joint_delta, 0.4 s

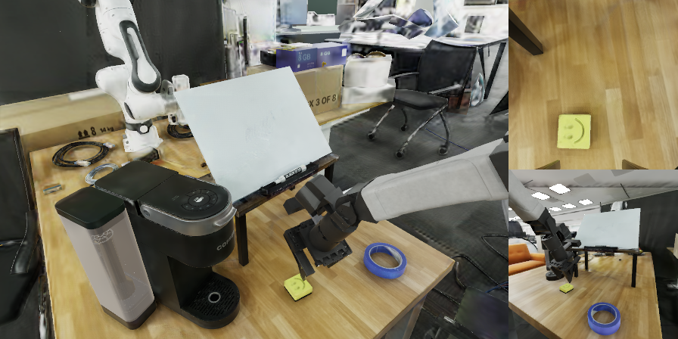R joints -4 118 79 -23 6 13, 446 -39 82, 46 -14 -88, -32 -95 -2, 70. Camera 221 394 634, 59 -63 -51, -74 -67 -4

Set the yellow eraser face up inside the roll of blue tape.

R527542550467520537501
